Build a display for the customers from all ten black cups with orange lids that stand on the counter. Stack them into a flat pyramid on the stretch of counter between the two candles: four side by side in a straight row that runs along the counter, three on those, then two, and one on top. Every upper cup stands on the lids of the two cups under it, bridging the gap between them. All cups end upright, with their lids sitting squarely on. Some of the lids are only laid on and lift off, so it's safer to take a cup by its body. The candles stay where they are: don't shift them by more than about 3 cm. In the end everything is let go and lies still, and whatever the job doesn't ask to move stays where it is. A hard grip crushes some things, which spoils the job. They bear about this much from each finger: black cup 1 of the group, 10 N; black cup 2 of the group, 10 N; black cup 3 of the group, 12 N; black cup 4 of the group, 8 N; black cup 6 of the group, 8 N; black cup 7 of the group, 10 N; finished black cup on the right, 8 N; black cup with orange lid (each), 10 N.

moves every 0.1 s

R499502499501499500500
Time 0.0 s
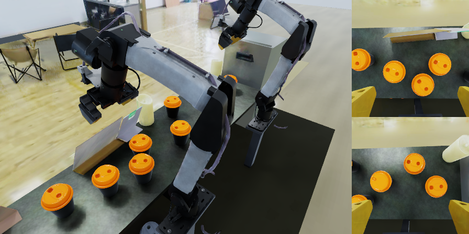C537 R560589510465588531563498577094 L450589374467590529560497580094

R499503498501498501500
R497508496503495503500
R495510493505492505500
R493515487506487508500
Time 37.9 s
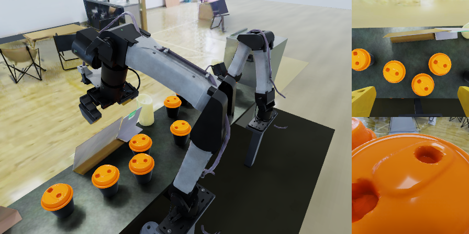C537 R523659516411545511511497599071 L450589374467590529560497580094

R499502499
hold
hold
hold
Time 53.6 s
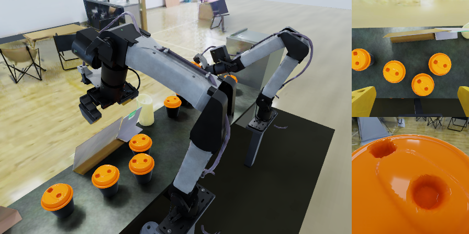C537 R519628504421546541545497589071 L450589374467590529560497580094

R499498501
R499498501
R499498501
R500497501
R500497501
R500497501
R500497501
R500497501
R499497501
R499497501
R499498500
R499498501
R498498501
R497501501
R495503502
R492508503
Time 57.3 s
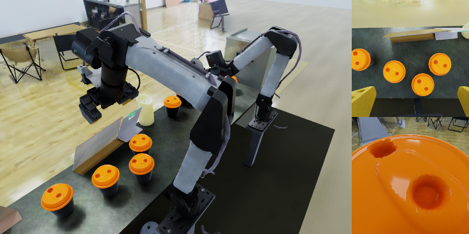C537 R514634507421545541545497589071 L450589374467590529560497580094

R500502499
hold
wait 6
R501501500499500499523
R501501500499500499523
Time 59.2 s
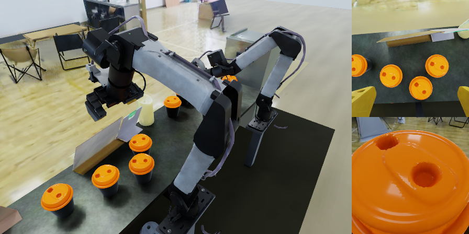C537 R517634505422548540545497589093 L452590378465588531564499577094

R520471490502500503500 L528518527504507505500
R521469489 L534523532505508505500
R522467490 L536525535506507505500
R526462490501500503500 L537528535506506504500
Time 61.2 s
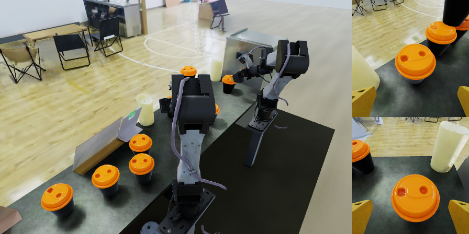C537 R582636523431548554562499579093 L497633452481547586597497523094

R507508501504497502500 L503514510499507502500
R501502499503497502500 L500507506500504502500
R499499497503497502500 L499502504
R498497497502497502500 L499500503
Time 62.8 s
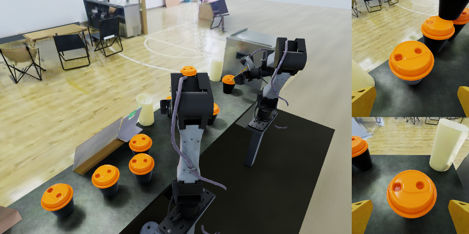C537 R583638524430546554560498580093 L497636453484547587598499518094

R499498499 L500498501
R499498499 L500498501
R499498499 L500498501
R499498499 L500498501
R499498499 L500498501
hold
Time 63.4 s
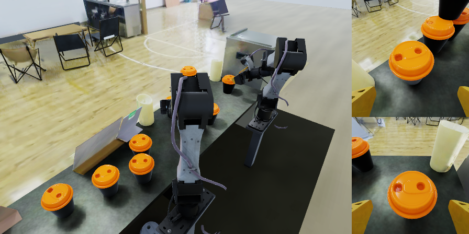C537 R583638524429545554560498580093 L497636453484547587598499518094

L500498501
L500498501
hold
L500498501
L500499501
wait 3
L499504502
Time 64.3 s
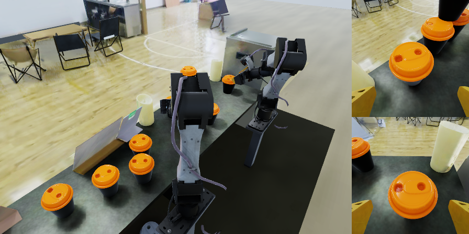C537 R583638524429545554560498580093 L497635454484547587598499518094

L498509504
L496521509
L494532513
L493538518
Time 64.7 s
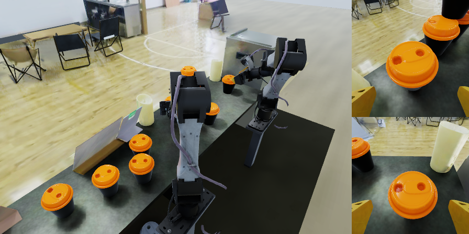C537 R583638524429545554560498580093 L496641458484545588598498519094

L494537520
L495531519
L497520513
L498515511
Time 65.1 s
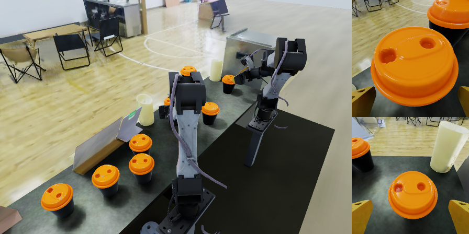C537 R583638524429545554560498580093 L495650464484547587598499519094

L498512512
L497512512
L497513509
L498511507
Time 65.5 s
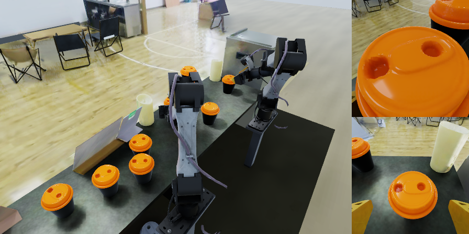C537 R583638524429545554560498580093 L494653468484546587598499519094

L498509506
L498509506
L498509506
L498509506
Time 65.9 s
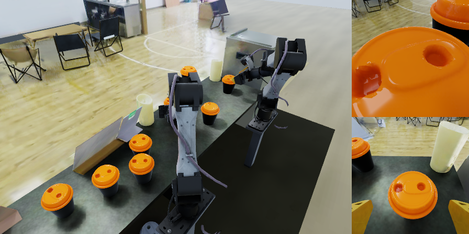C537 R583638524429545554560498580093 L494655471484546587598499519094

L499508503
L499506500
L499506499
L499506499
L499506498
L499506498
L499506498
L499506498
L499506498
L499506498
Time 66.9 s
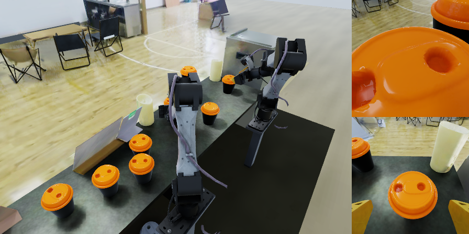C537 R583638524429545554560498580093 L493655472484546587598499519094

L499505498
L500503499
L500502499
L500502499
L500502499
L500502499
L500502499
L500502499
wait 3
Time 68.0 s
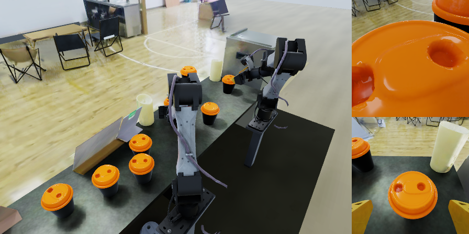C537 R583638524429545554560498580093 L493656472484547587598498518094

L500501499500500500483
L500500499500500500483
L500501499499500500492
hold
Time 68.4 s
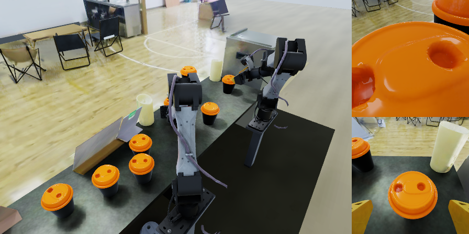C537 R583638524429545554560498580093 L493656472484547587598498518077

hold
hold
L500501499499500499493
L500500499500500500493
hold
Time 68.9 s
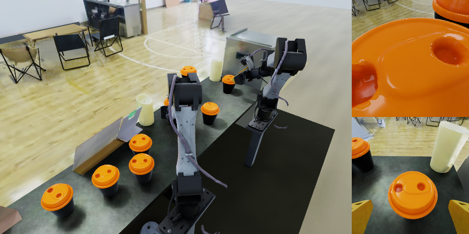C537 R583638524429545554560498580093 L493656472485547587598499518072

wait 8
L500497499
L500494500
L500485500502500500500
L500476501
L500462502504500500500
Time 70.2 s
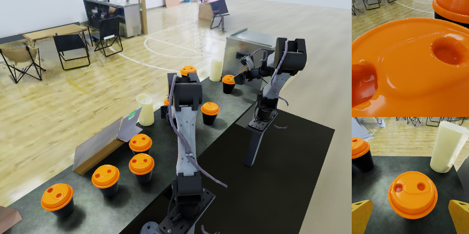C537 R583638524429545554560498580093 L493655471485548586598499518072

L500449503505499500500
L500447504506499500500
L501449505506499500500
L501458506506499500500
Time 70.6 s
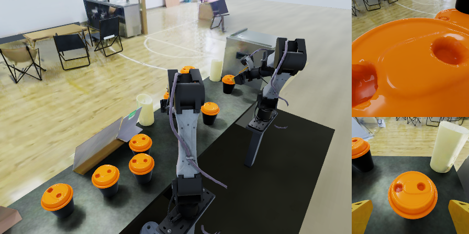C537 R583638524429545554560498580093 L493647470484548586598499518072

L501464506505499500500
L501471507505499500500
L501475507505499500500
L501476507505499500500
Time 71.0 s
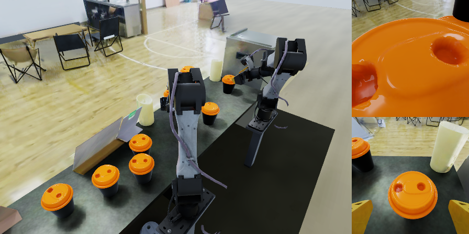C537 R583638524429545554560498580093 L493643470484548586598499518072

L501476507505499500500
L501476507505499500500
L501476507505499500500
L501476507505499500500
L500479506505499500500
L500485504504499500500
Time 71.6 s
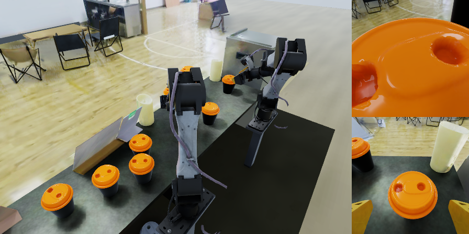C537 R583638524429545554560498580093 L493641471484547587598498518072

L500487504503499500500
L500487504503499500500
L500487504503499500500
L500487504503499500500
L500487504503499500500
L500488503
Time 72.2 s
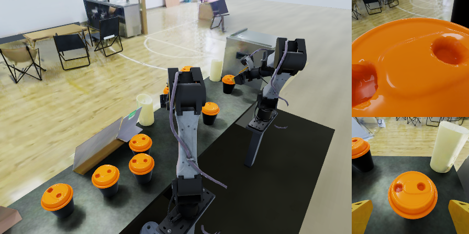C537 R583638524429545554560498580093 L493639472484545588598498519072

L499491501
L500496501
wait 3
L503502499
L506504499499499499500
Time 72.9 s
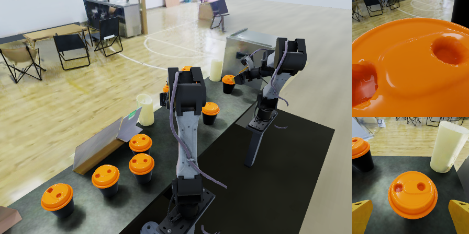C537 R583638524429545554560498580093 L493638472483544588598499520072

L501510499498500499500
L497516500497501499500
L493526503497501499500
L493536506496502499500
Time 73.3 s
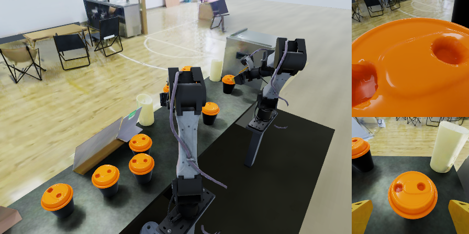C537 R583638524429545554560498580093 L493638472483543588598499520072

L493539505496502499500
L495535503496502499500
L499523501497503499500
L499517500497503499500
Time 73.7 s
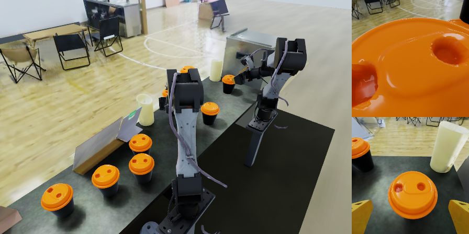C537 R583638524429545554560498580093 L491645474483545588598498520072

L499514500498502500500
L498515500498502500500
L499515500497502500500
L499516499497502500500
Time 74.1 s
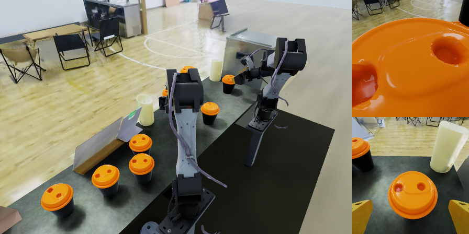C537 R583638524429545554560498580093 L491644474484544588598498520072

L499516499497502500500
L499517498496502500500
L499517498496502500500
L499517498497502500500
L499517499497502500500
L499517499497502500500
L499517499497502500500
L499517498497502500500
L499517498496502500500
L499517498496502500500
L499517499497502500500
L499517499497502500500
L499517499497502500500
L499517498497502500500
L499517498496502500500
L499515498497501500500
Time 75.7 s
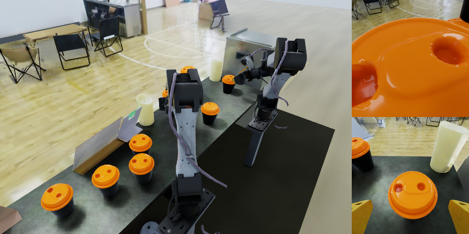C537 R583638524429545554560498580093 L491645474484545588598498519072

L499511499
L499512498
L499511498
R500504500 L499512499
R500508501 L499512501
R499515501 L499512502
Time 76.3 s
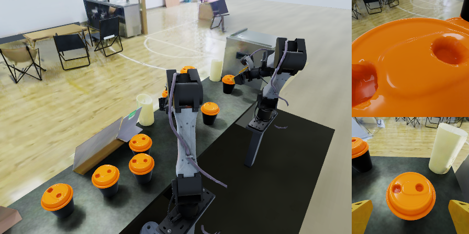C537 R583638524429544555560496580093 L491646474484545588598498519072

R499522501 L499512504
R497526501496500500500 L500513505
R495529501496500500500 L500514507
R494529502496500500500 L500517507
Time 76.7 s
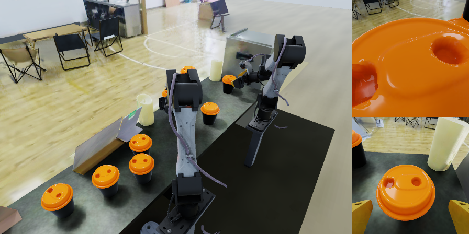C537 R583645527429543556559493580093 L491647477484545588598498519072

R492530501494500501500 L501518507
R491529502494501501500 L501520507497501500500
R490527502494501501500 L501520507
R493521499494502500500 L501516504
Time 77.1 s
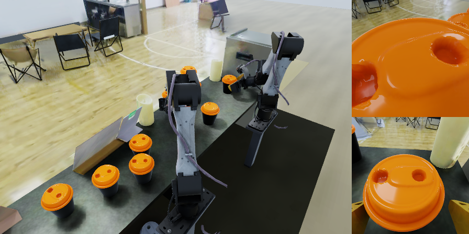C537 R580652528428542555559494581093 L491650479484546587598498519072

R493518499494502500500 L502515502
R493516502495502500500 L502514501
R493517502494501500500 L502515501
R495515500494501500500 L502515500
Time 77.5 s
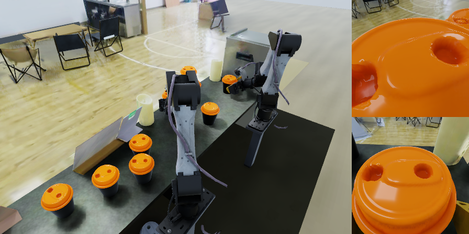C537 R578655529429543555559496581093 L491652480484546587598498519072

R495512501496501500500 L502514500
R494510502497501500500 L502513500
R493512501496501500500 L502513500
R495511500496501500500 L502513500
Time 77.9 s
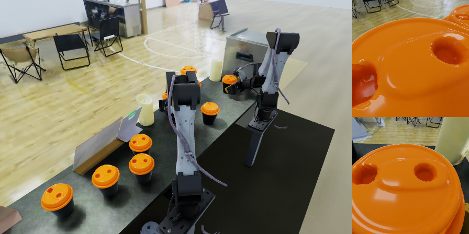C537 R577657530428543555559495581093 L491653480484546587598498519072

R496510500496502500500 L502513499
R496509500496502499500 L502513500
R496508499496501499500 L502512499
R498508498496501499500 L502512499
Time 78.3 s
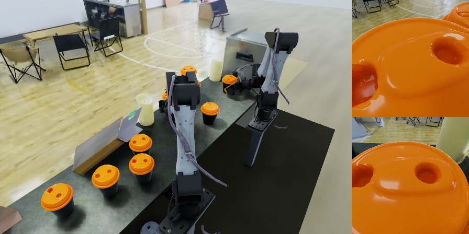C537 R576658531429543555559496580093 L491653480484546587598498519072

R498507498497501500500 L502511499
R498506498497501500500 L502511499
R498506498497501500500 L502511499
R498506498496501499500 L502511499
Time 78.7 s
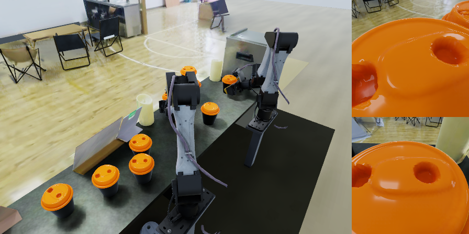C537 R576658531429543555560496580093 L491654480484546587598498519072

R498506498497500499500 L502509499
R498506498497500499500 L502505499
R498505499 L501502500
R498505498
R498505498
R498505499 L502501500
R498505498 L502501500
R498505498
R498505498
R498505499
R498505498
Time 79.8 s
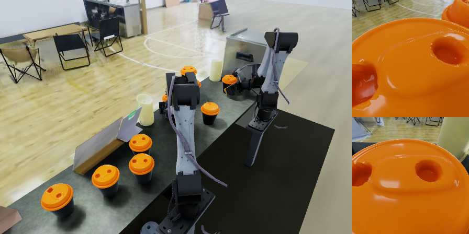C537 R576658531429544555560496580093 L491656480484547587598498519072

R499504499
R499504499
R499504499
R499503500
R499503500
R499503500
R499503500
R499503500
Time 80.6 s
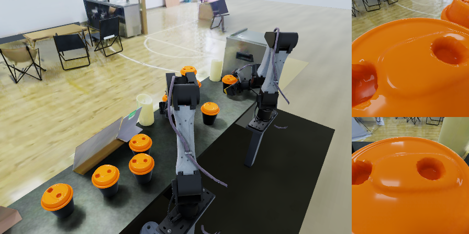C537 R576659530429545554560497580093 L491656480485547587598498518072

R499503500
R499502500
hold
hold
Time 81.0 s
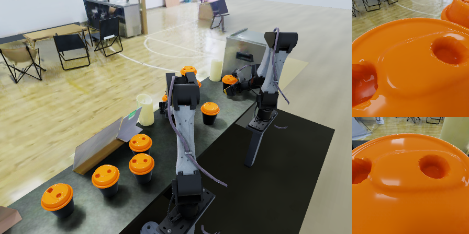C537 R576659530429545554560497580093 L491656480485547587598498518072

hold
R500500501500501501482 L500500500500500500522
R500500501500500501482 L500500500500500500522
R500500500500500500491 L500500499500500500511
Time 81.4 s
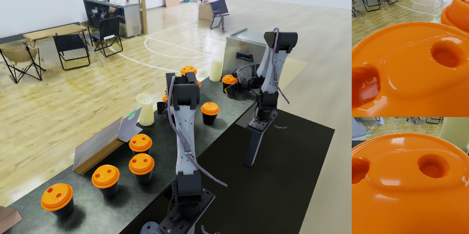C537 R576659530429545554560498580076 L491656480485547587598498518093

hold
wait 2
R500499501500500500493
R500499501500500500493
hold
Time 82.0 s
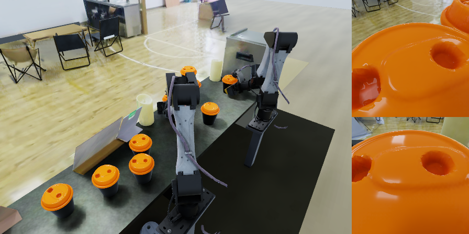C537 R576660530429546554560498580070 L491656480485547587598498518093

R500498501
R500498501
R500498501
R500498501
R500498501
R500498501
R500498501
R500498501
R500498502
